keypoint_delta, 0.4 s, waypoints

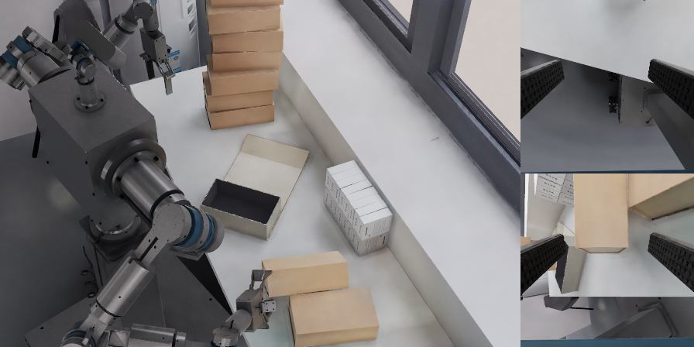R 26 1722 1199, 29 58 76, 8 78 -62, 91. L -320 1646 1932, 3 100 0, 62 -2 -78, 92. Camera 1840, 0 73 69, 100 0 0

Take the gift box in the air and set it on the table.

R527533558500494503501501498
